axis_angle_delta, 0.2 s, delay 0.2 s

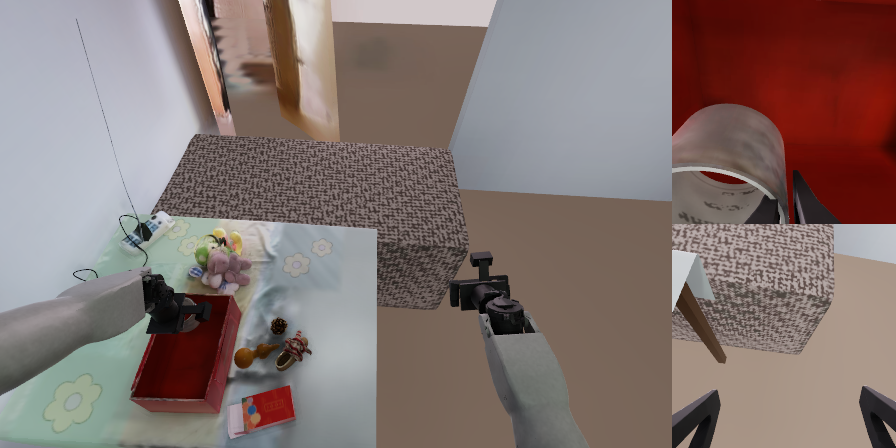R 584 -286 234, 76 -7 -65, 2 -99 14, 89. L 497 477 144, 0 2 -100, -100 -4 0, 8. Base. Camera 159 62 995, 63 0 -78, 1 -100 0

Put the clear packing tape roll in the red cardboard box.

right position: 0.0 0.0 0.0
left position: 0.6 0.8 -1.4; rotation: 0.73 -0.59 0.35 0.6; gripper: 0.0
